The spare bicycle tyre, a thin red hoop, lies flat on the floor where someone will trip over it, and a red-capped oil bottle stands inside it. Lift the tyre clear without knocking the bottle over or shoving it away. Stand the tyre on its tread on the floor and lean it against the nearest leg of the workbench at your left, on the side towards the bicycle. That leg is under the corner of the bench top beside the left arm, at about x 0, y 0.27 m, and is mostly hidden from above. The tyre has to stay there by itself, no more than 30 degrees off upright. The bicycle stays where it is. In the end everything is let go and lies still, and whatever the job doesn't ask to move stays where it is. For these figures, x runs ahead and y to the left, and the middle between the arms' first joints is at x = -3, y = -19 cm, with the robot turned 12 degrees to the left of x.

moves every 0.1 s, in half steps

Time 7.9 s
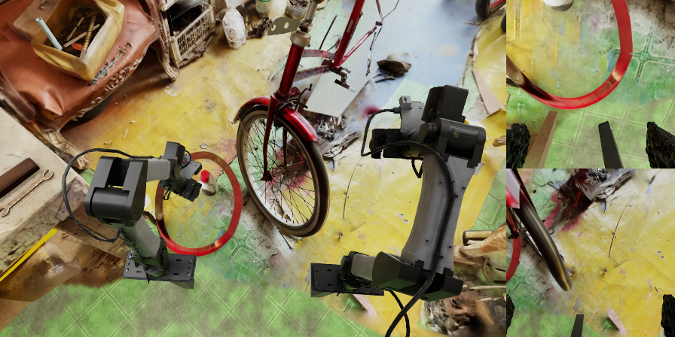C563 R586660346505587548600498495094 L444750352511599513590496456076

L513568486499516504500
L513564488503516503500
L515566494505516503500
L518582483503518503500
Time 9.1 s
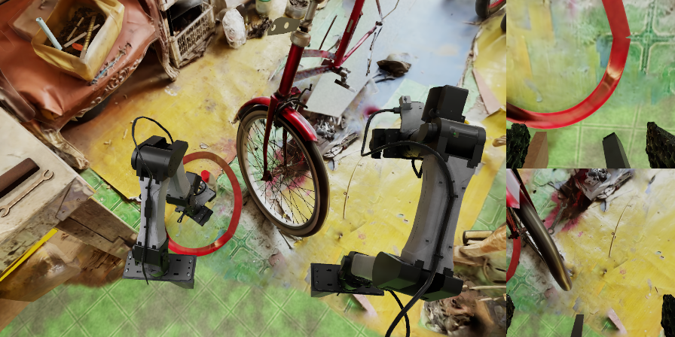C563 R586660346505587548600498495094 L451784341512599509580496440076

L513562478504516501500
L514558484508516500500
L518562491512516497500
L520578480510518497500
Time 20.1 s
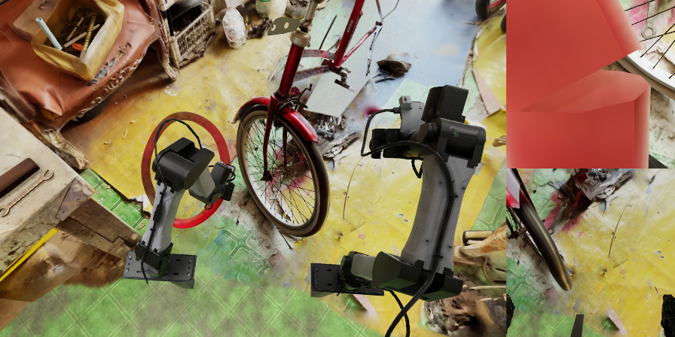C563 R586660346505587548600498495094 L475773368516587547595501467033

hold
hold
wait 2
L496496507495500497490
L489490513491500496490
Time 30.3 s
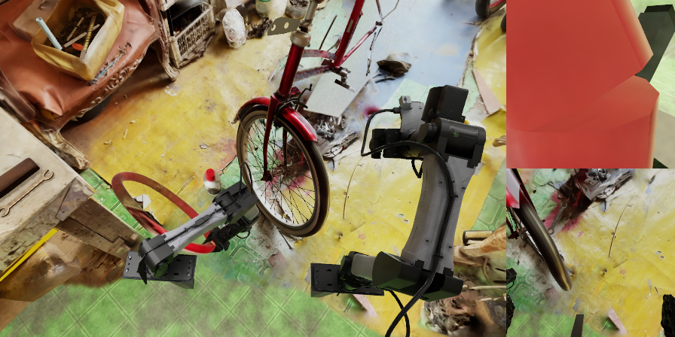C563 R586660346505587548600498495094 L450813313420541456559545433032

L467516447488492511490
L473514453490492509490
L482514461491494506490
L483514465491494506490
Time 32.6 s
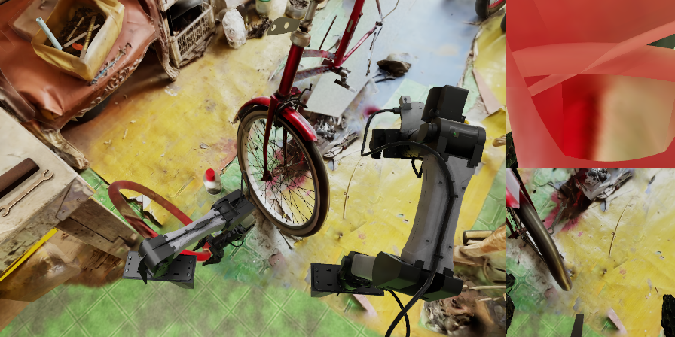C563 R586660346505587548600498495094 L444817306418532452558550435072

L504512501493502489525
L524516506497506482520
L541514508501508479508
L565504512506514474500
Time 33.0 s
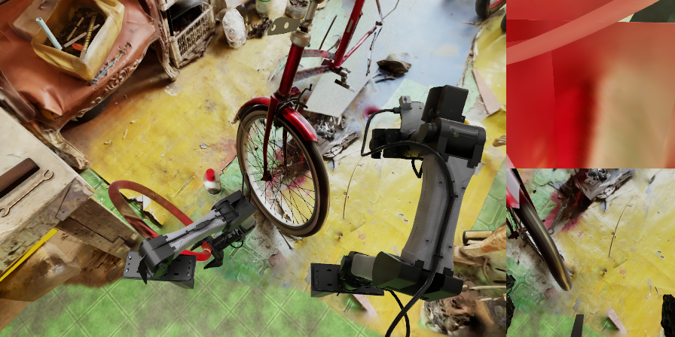C563 R586660346505587548600498495094 L445816304418530452557550434094

L586494521512516468500
L609484538518518460500
L625482552525516454500
L624482556525514454500
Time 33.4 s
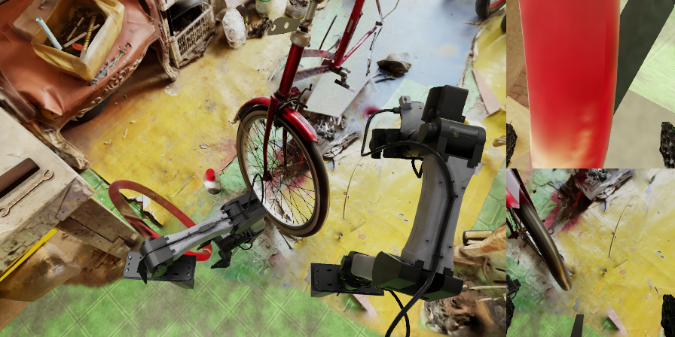C563 R586660346505587548600498495094 L455810305417539460555548432094

L616480555522512459500
L597482547518510466500
L583484542513508472500
L562492533508508477500
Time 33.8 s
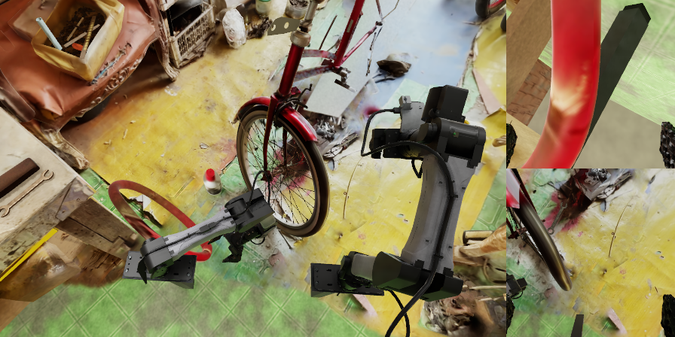C563 R586660346505587548600498495094 L465805310420549466557548434094

L548498527505506480500
L539500521504506482500
L539500521504506482500
L539500521504506482500
L539500521504506482500
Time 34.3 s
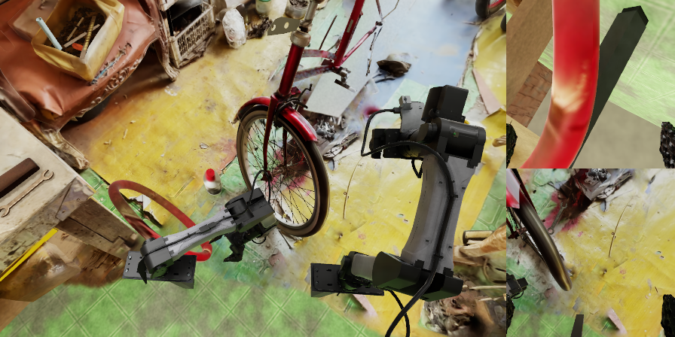C563 R586660346505587548600498495094 L466805310420549466557548434094

L536500519504506484500
L527504516503506487500
L515510511501504489500
L505512505500504494500
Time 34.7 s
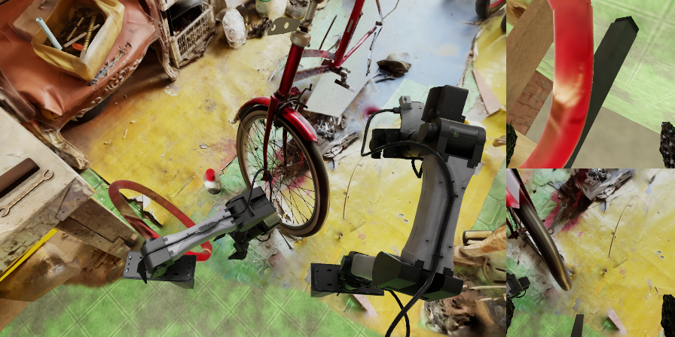C563 R586660346505587548600498495094 L471804312422555469559546434094

L501510504
L499506502
L498504501
L496502499
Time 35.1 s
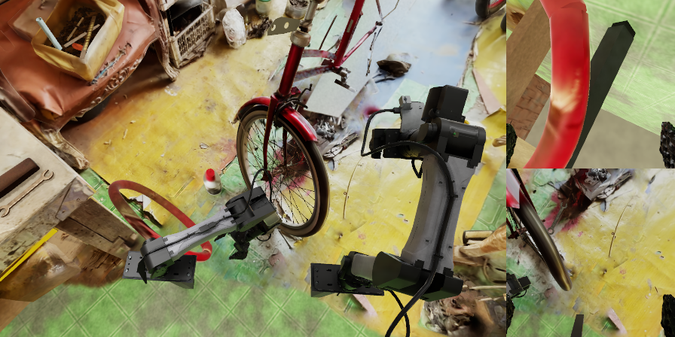C563 R586660346505587548600498495094 L471805313423556469560545433094

L496500499
L496500499
L496500499
L496500499
L496500499
L496500499
L496500499
L496500499
L496500499
L496500499
L496500499
L494494518503498497500
L493490537504494493500
L494484566510492483500
L504478594516490473500
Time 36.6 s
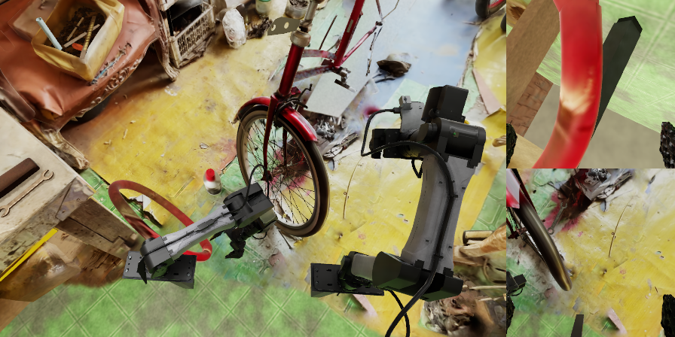C563 R586660346505587548600498495094 L467803315424556466562545435094

L515480597519492470500
L519482603521494468500
L512484602523496469500
L503482598521496470500
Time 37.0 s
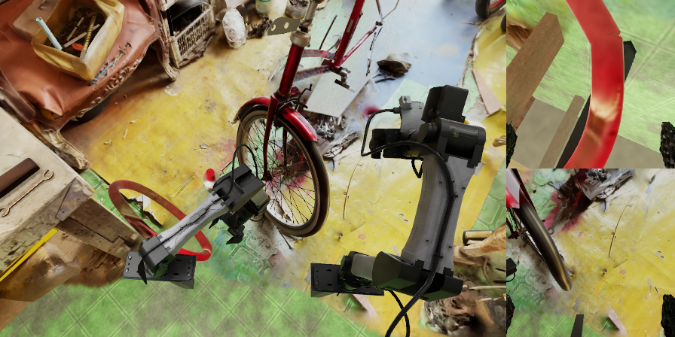C563 R586660346505587548600498495094 L467799327434567466571541443094

L499480608525494469500
L503480613527492468500
L504482611527494468500
L503480613529494470500
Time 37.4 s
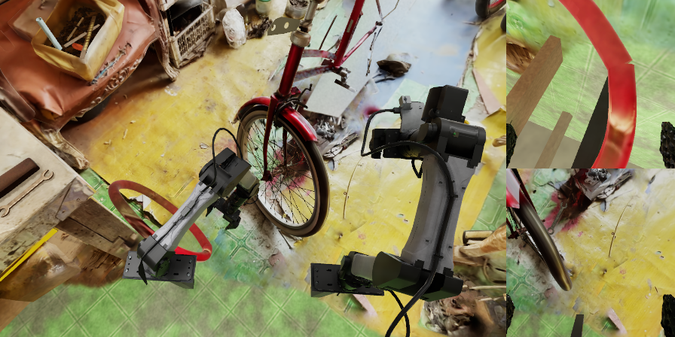C563 R586660346505587548600498495094 L464796340446578468580536451094

L500478612531494469500
L501478605530494472500
L500476612532492471495
L500474618533492469495
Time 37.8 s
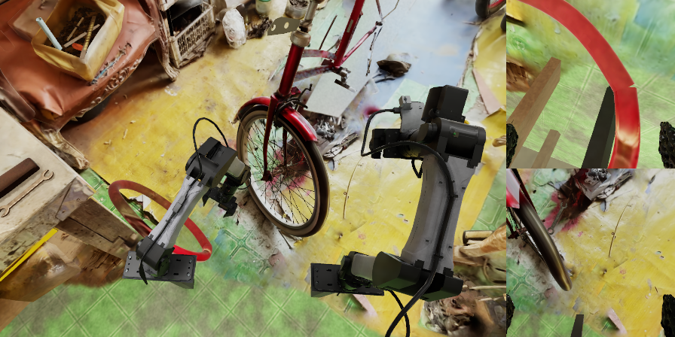C563 R586660346505587548600498495094 L462792351457586473586531459091

L499476608532492471500
L496474613534492471493
L499472616537490468493
L503474605534492471500
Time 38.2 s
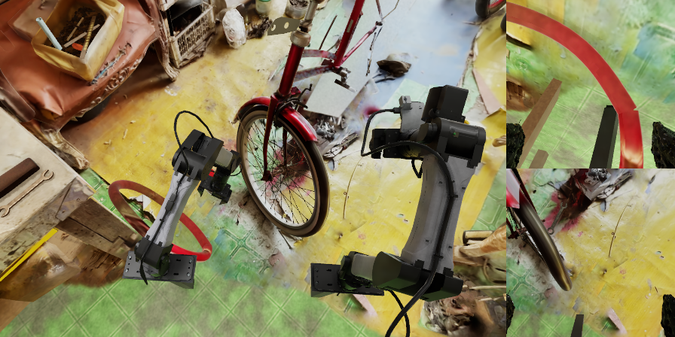C563 R586660346505587548600498495094 L458789362466592481591526467083

L502472611535490468494
L502470619538488465494
L505472606535490468500
L501470614538488465493
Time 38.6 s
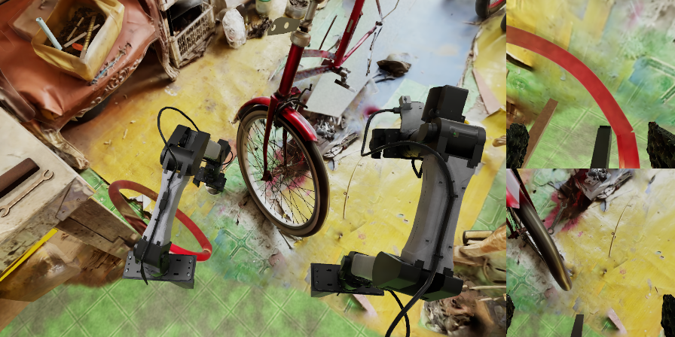C563 R586660346505587548600498495094 L455786373477597489595520476076

L501470622540488465493
L504472611537490468500
L501476615539490469500
L506480616539492469500
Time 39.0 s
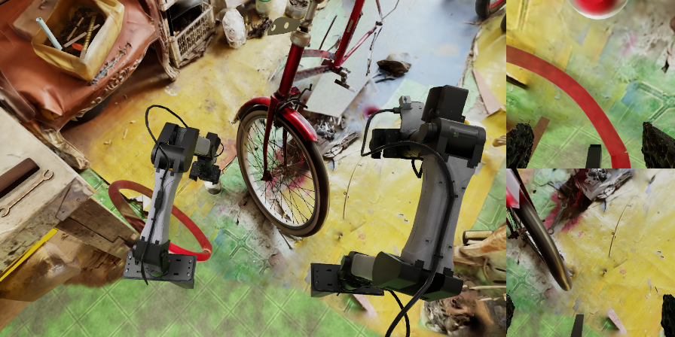C563 R586660346505587548600498495094 L451786381487599496598512484071

L508480618540494471500
L509480611537494474500
L511488605533496477500
L515496595532498481500
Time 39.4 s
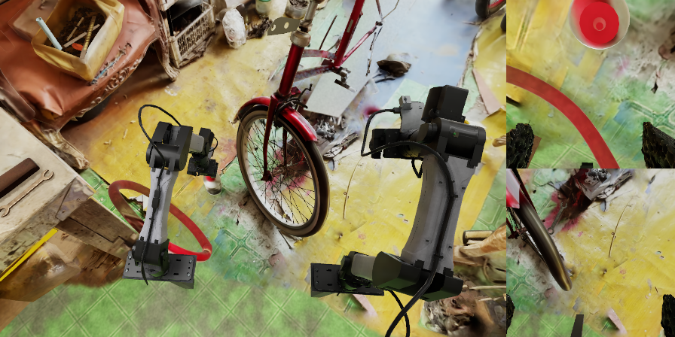C563 R586660346505587548600498495094 L450785388494600503599506489071

L514504583528498482500
L510512570523498486500
L507518564521498486500
L506520563519498487500
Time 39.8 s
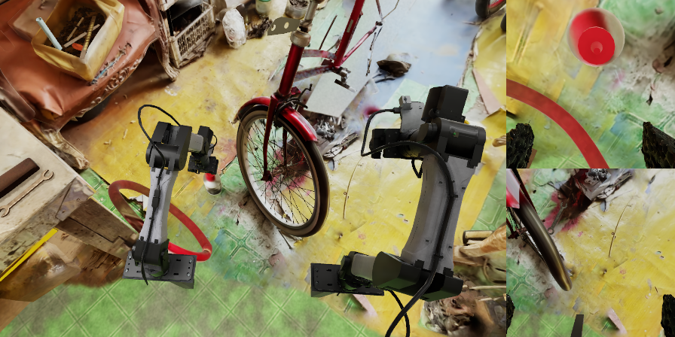C563 R586660346505587548600498495094 L450786391497600507599504490071

L506520561519498487500
L506516561520498489500
L507510558520500489500
L506504556520500489500
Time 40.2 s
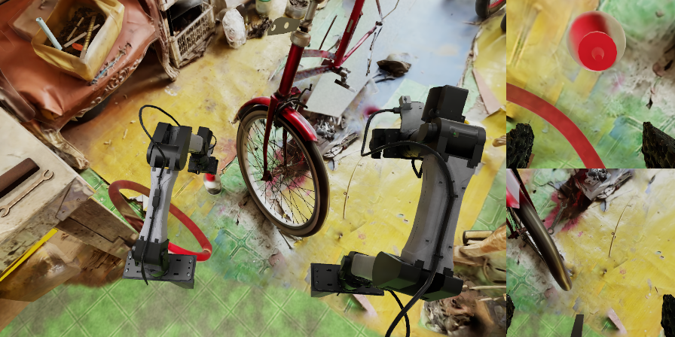C563 R586660346505587548600498495094 L450788392497600507599503490071

L508504554518500489500
L505502552518500489500
L507504552518500489500
L505504550518500489500
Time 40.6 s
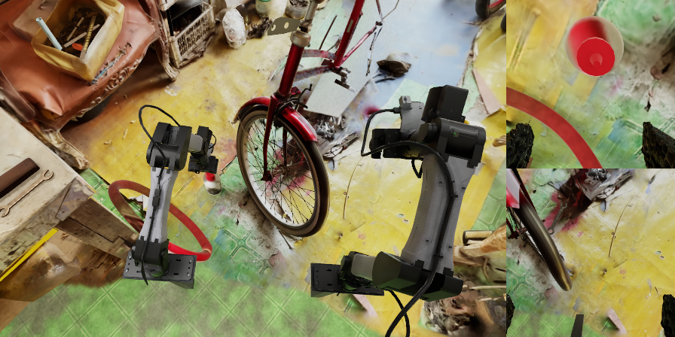C563 R586660346505587548600498495094 L451788394499600509600502490071

L505502544516500492500
L505500534513500495500
L506498523508500498500
L505498513
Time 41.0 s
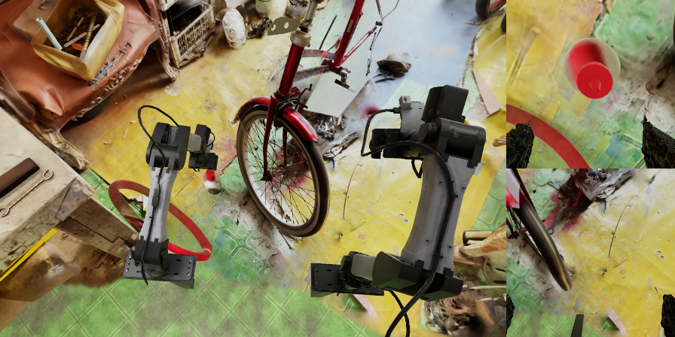C563 R586660346505587548600498495094 L451789399502599515600499491071

L503500503
L501502498
L501502496
L500502494
L501500496
L501500496
L501500496
L499500496
L499500496
L497500497
L497500497
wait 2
L504524501
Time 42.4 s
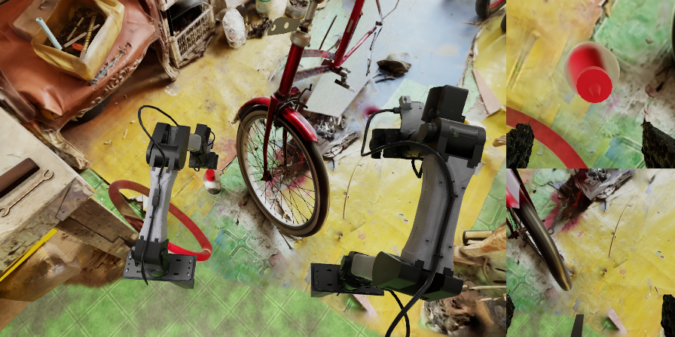C563 R586660346505587548600498495094 L451789400502599515600499491071

L509548504
L511570510
L511574512
L512548515
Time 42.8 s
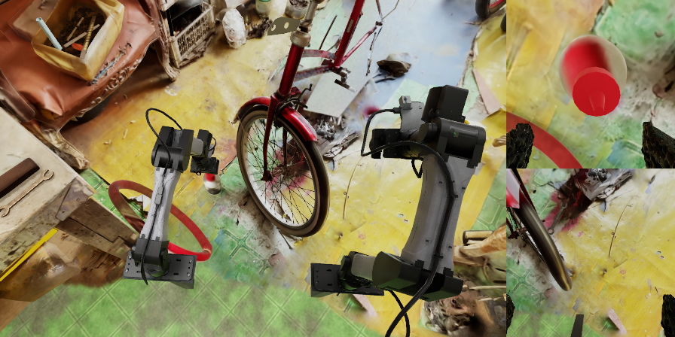C563 R586660346505587548600498495094 L451800398501599512600500491071

L514536521508500498500
L515528527508500498500
L515526527510500497500
L513526519506500498500
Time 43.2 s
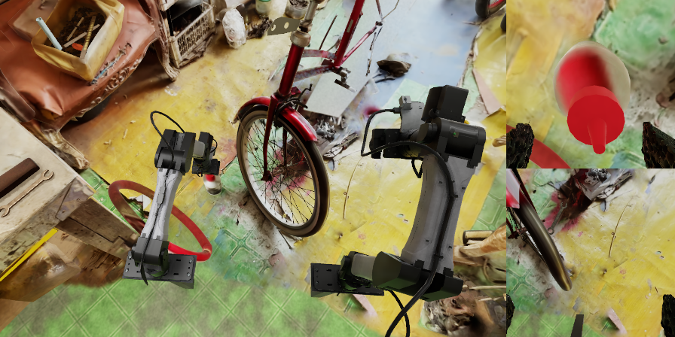C563 R586660346505587548600498495094 L451805400502599513600500491071

L511524512
L510522516
L512516513
L509514512
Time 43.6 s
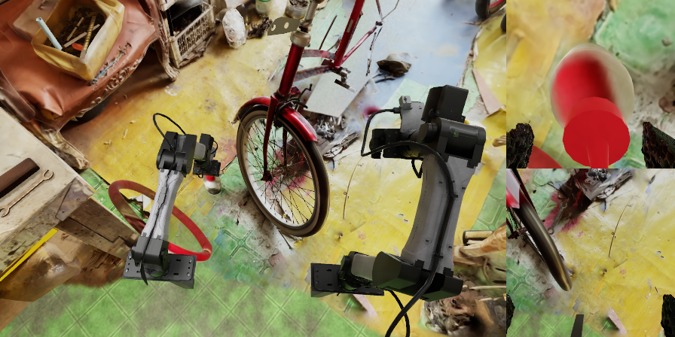C563 R586660346505587548600498495094 L451809401502599513600500491071

L511514512
L511516512
L511516510
L510512506
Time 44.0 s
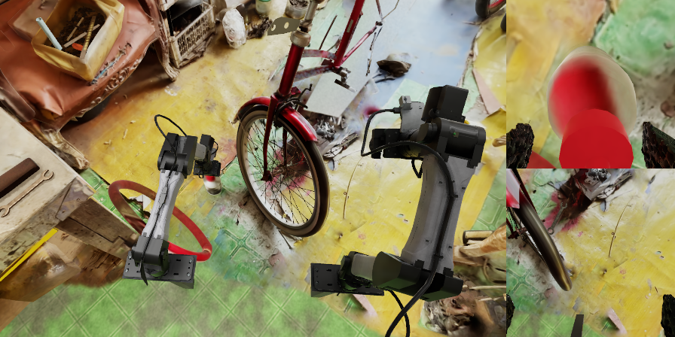C563 R586660346505587548600498495094 L452811402502599514600500491071

L510506506
L510502508504500499460
L510500508504500499460
L508500508504500499474
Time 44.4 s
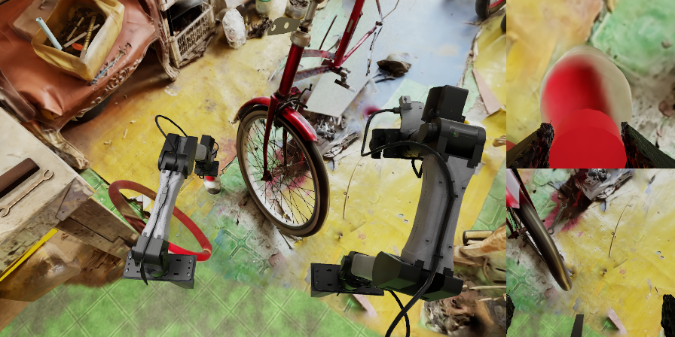C563 R586660346505587548600498495094 L452812401503599514600499490045

L504500507504498501482
L504500507504498501482
L504500507504498501483
L504500507
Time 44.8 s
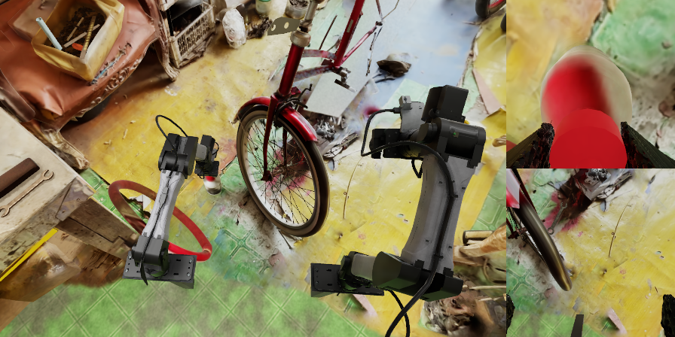C563 R586660346505587548600498495094 L452812401502599514600499491044

L504500507
L502500508
L502500508
L502500508
L502500508
L502500508
L502500506
L502492506502502499490
L500486506
L495482503502510499490
L488480501502518499490
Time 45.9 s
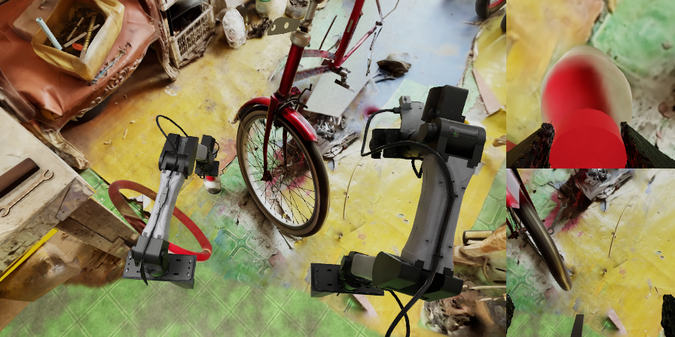C563 R586660346505587548600498495094 L453812401502599514600499491044

L482480496502524499490
L478480495500528500490
L477484492498530501490
L472488489496528499490
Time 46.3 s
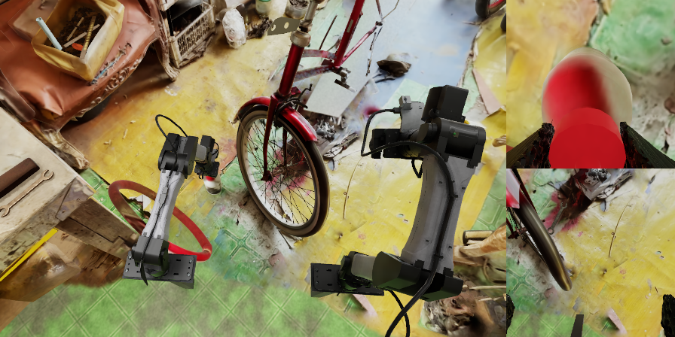C563 R586660346505587548600498495094 L453811402503599516598500480044

L472490487496522499490
L474494486494516500490
L476500488494510500490
L478504487494506500490
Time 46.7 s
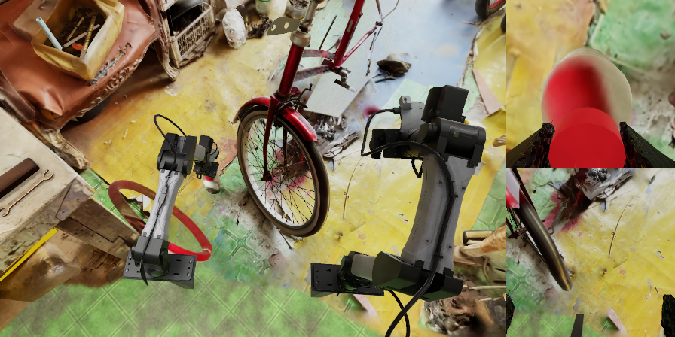C563 R586660346505587548600498495094 L452811402504599516597500474043

L478502487494506500490
L478502487494504500490
L478502487494504500490
L478502487494504500490
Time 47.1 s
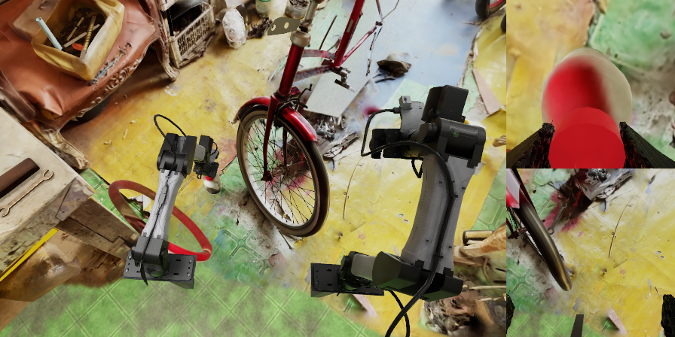C563 R586660346505587548600498495094 L452811402504599516597500474043

L478502487494504500490
L480502487494504500490
L480502487494502500490
L480502487494502500490
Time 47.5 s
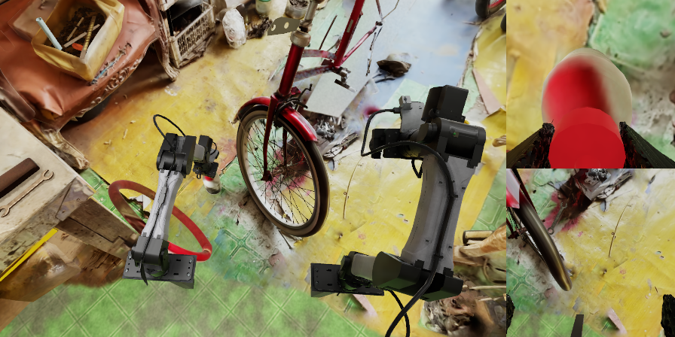C563 R586660346505587548600498495094 L452811402505599516596500473043

L482502486
L482502486
L482502486
L482494486
L482486486
L482478486
L482470486
L482470486494500500490
L483470490
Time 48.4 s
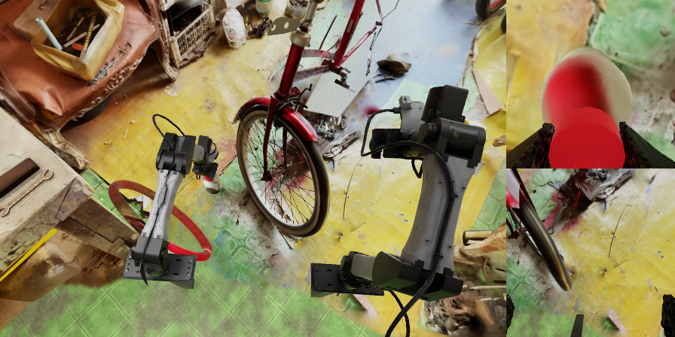C563 R586660346505587548600498495094 L451811401505599516596500473043

L483472492
L484472494
L484472494
L486474495
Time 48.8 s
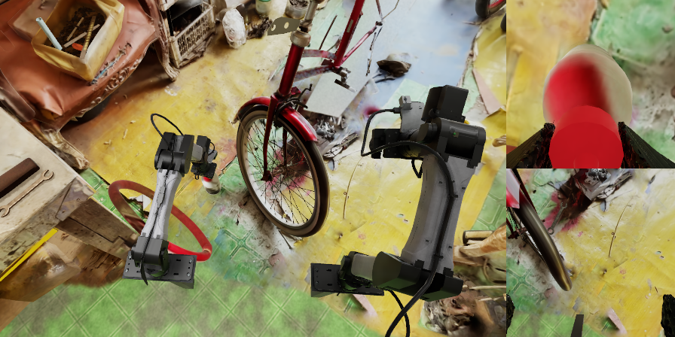C563 R586660346505587548600498495094 L450810400505599515596499473041

L493478498
L503482503498502501487
L509484510502502499489
L509488512504502499491
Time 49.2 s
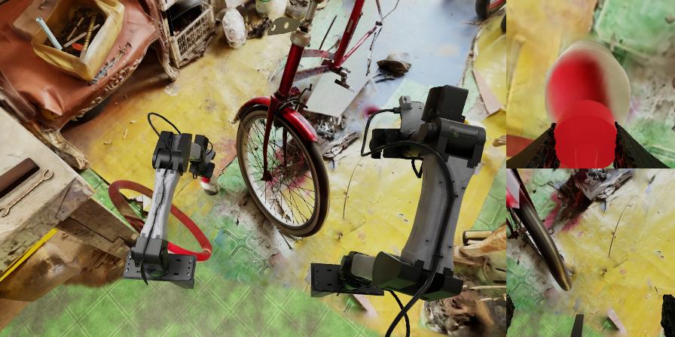C563 R586660346505587548600498495094 L448808399505599512596499473031

L509492512504502499493
L506498509
L504506501
L502508499
L500500500
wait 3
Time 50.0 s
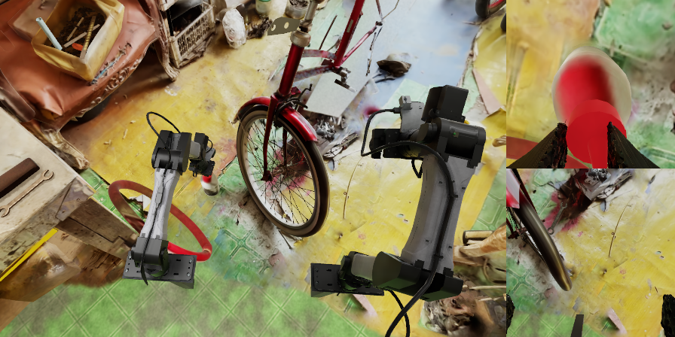C563 R586660346505587548600498495094 L449807400505599513596499473027

L500500500500500500540
L500500500500500500540
L500500500500500500535
L500500500500500500514
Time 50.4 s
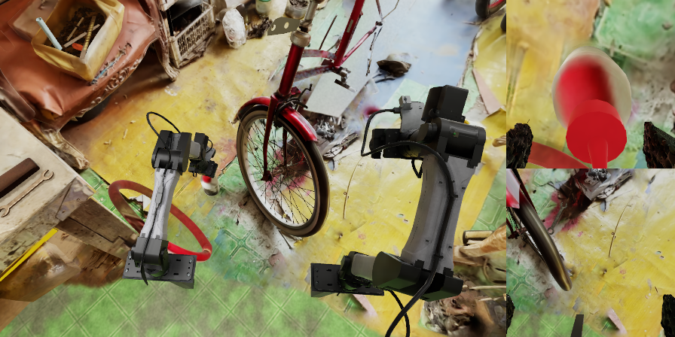C563 R586660346505587548600498495094 L449807400505599513596499473076

L500500500500500500507
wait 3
L500482500
L499464498
L500436492
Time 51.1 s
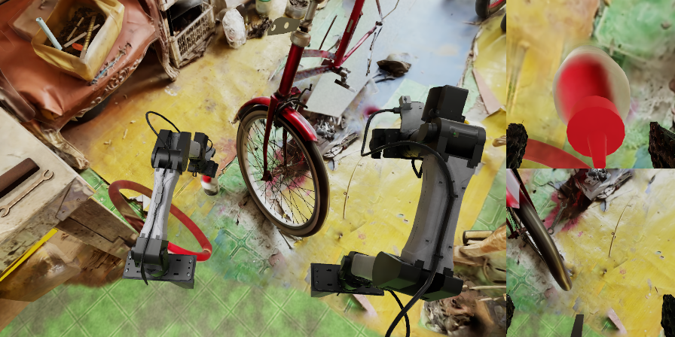C563 R586660346505587548600498495094 L448804400505599513596499473079

L499416488
L498408478
L498410469
L498422451
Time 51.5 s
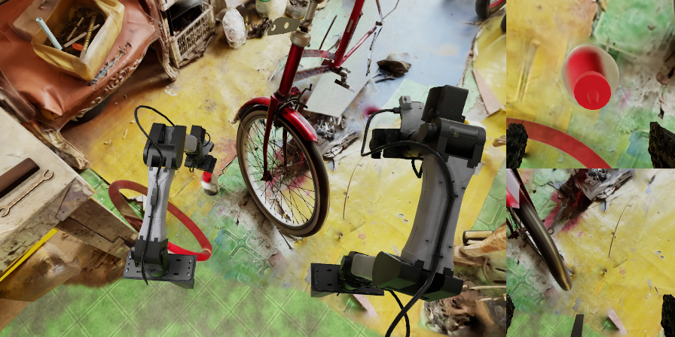C563 R586660346505587548600498495094 L448789398505599515596499473079

L496432439
L496450439
L499460449
L501478471
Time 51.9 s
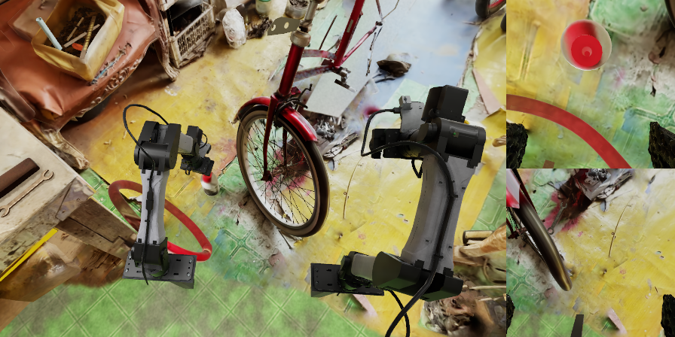C563 R586660346505587548600498495094 L447780390505599513596499473079

L502492485
L505500497
L505504495
L505504495
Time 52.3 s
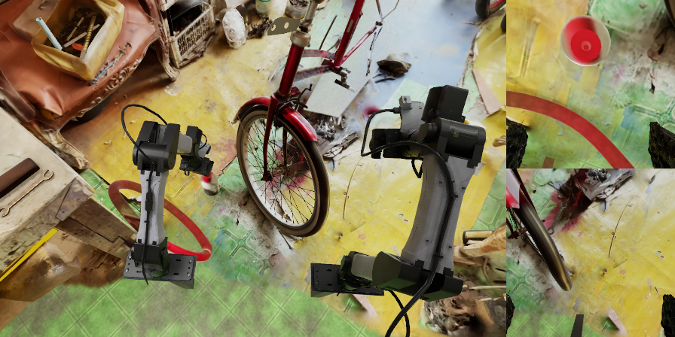C563 R586660346505587548600498495094 L447779388505599513596499473080

L505504495
L504502499
L505500503
L503500503
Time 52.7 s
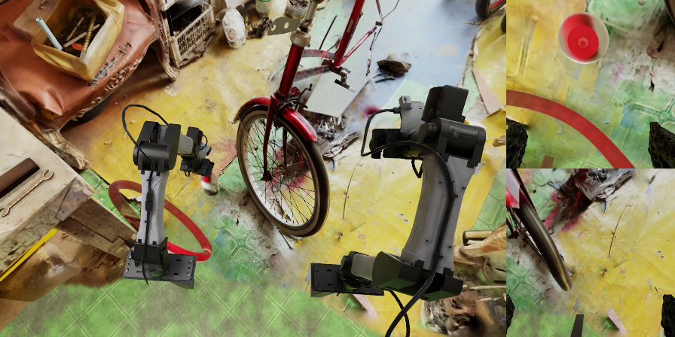C563 R586660346505587548600498495094 L448779388505599512596499472080

hold
hold
hold
hold
